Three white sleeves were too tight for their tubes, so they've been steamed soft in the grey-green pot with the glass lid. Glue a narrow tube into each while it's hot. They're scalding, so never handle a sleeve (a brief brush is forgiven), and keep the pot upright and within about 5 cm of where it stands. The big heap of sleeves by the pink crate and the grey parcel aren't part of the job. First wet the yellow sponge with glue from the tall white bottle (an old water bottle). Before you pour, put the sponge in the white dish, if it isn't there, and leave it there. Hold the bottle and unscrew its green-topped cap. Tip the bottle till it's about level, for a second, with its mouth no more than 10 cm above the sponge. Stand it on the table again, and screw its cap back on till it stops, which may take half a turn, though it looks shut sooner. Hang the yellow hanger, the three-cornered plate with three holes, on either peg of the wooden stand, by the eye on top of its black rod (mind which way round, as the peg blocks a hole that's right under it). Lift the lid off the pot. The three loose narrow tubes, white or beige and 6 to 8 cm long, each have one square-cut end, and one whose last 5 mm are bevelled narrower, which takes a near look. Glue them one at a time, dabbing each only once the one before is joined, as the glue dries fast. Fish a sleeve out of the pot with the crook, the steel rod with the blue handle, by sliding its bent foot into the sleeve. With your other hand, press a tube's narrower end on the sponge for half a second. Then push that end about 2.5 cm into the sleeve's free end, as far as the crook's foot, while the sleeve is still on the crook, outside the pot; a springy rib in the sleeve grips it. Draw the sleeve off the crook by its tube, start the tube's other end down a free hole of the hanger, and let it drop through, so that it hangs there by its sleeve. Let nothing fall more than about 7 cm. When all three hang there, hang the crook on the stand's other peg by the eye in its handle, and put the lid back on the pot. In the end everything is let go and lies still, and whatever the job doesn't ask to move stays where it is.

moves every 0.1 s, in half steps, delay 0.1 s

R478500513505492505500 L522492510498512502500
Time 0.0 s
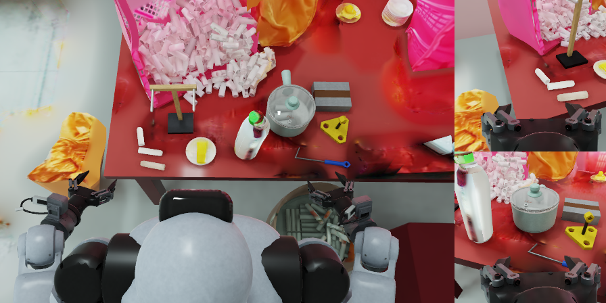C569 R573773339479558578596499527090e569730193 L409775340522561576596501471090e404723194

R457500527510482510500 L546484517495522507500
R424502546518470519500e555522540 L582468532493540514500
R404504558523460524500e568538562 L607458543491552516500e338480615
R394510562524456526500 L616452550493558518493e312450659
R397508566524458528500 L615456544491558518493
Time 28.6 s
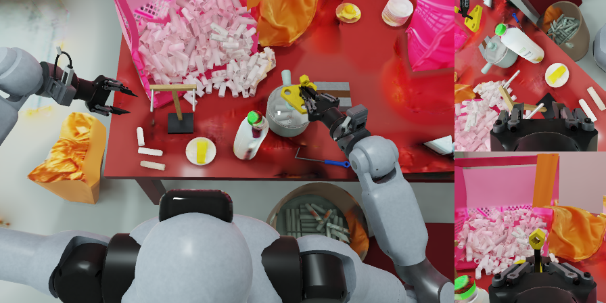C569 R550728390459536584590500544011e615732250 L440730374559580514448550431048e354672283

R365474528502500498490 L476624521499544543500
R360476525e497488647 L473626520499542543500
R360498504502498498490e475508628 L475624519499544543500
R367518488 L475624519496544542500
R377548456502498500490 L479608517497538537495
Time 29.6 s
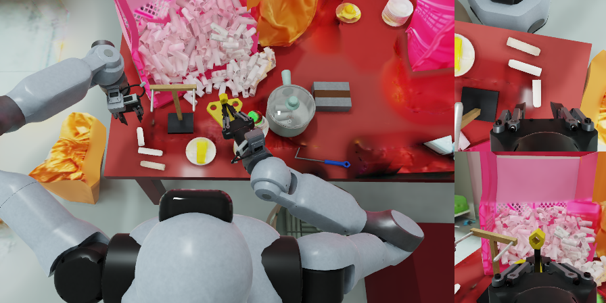C569 R498742381464534587592495540011e605742284 L429778382503600493402501481042e376664322

R414584467504512507490e416574501
R418572490504514509490e408568509
R440546504506512507490
R458540503503508504490
R482518504
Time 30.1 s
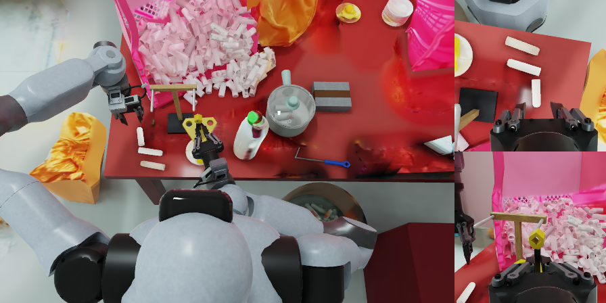C569 R480758376471527592595499530011e587758283 L428779383502600494402501482042e377665323

R494508501
hold
hold
R498492509
R493486516
R494488520
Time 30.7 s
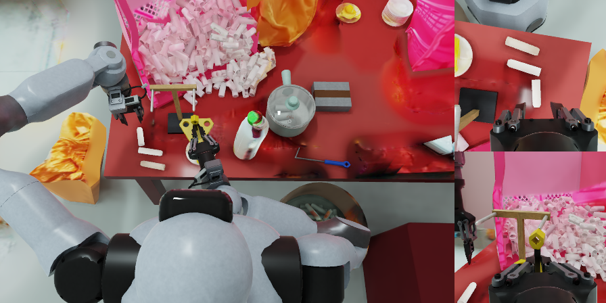C569 R477759377472527592596500529011e584759284 L429779382502600494402501482042e377665323

R500494518
R501498516
R499496516
R500496518
R500498520
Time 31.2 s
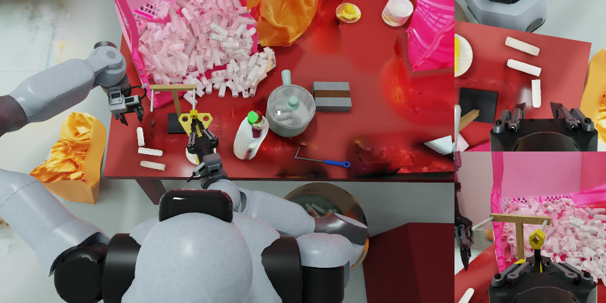C569 R477758381472527592596500529011e582759286 L429779382502600494402501482042e377665323

R501498514
R499498506
hold
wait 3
R500498510
R500500518
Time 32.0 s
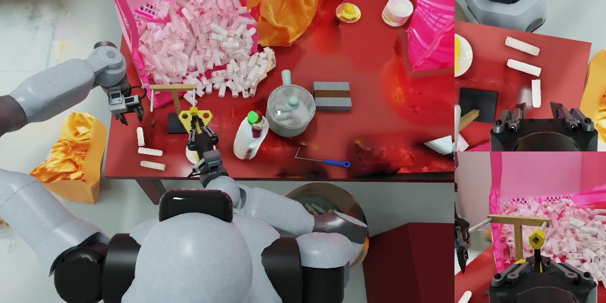C569 R477758383472526592596500529011e582759287 L429779382502600494402501482042e377665323

R501502526
R500502531
R500500520
R500498508
R500500500
